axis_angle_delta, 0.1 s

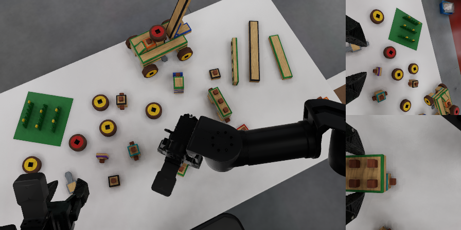R 377 -103 39, 0 0 -100, 75 66 1, 63. L 411 177 203, 58 -21 -79, -34 -94 0, 48. Camera 221 -8 1004, 28 -13 -95, -43 -90 0

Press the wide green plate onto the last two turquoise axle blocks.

right position: 0.3 -0.2 0.3; rotation: -0.77 -0.64 0.07 6.2; gripper: 2.2
left position: 0.0 0.0 0.0; rotation: -0.60 -0.11 -0.79 0.1; gripper: 4.7
